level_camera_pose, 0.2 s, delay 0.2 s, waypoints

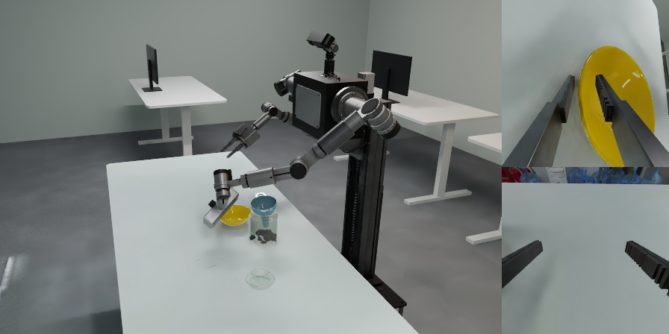R -121 715 2163, -75 60 -28, -35 1 94, 92. L -129 857 1748, -10 65 75, 63 -55 56, 24. Camera 902, 0 34 94, 100 0 0
R470679791425560472465501594092 L468714687490565575563445556024

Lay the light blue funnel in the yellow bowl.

R470679790425560471465501594092 L469712683489565575563446556034
